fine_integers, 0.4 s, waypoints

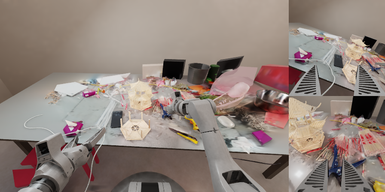R 546 -133 84, 77 15 -62, 19 -98 0, 41. L 215 267 196, 93 2 -36, 13 -94 30, 119. Base. Camera -118 24 612, 84 1 -54, 2 -100 0
54551,-13294,8410,-27437,-2716,-13263,4099,21539,26666,19594,24194,4234,16618,11914,0,0,0

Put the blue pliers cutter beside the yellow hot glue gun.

55325,-12832,8689,-27437,-2716,-13263,4097,21542,26667,19594,24195,4234,16618,11914,-79,0,3
